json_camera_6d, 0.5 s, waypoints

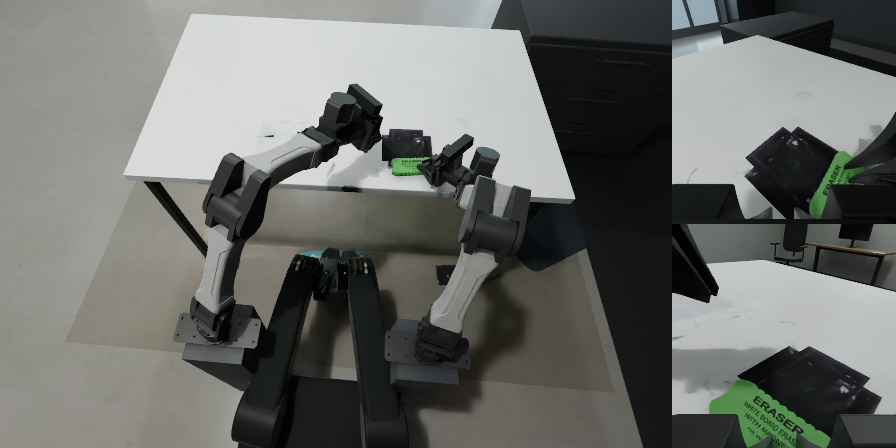R 249 -166 1060, -63 -55 55, 76 -59 28, 19. L 107 -234 995, 73 -33 60, 63 68 -39, 18. Camera 852, 2 -50 -87
{"right": {"position": [0.249, -0.166, 1.060], "rotation": [-0.170, -0.592, -0.788, 0.762, -0.586, 0.276], "gripper": 0.019}, "left": {"position": [0.107, -0.234, 0.995], "rotation": [0.282, -0.660, -0.696, 0.626, 0.677, -0.388], "gripper": 0.018}}

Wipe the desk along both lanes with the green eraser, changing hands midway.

{"right": {"position": [0.354, -0.125, 1.085], "rotation": [-0.091, -0.732, -0.675, 0.914, -0.330, 0.236], "gripper": 0.021}, "left": {"position": [0.085, -0.290, 1.031], "rotation": [0.263, -0.663, -0.701, 0.682, 0.642, -0.350], "gripper": 0.020}}
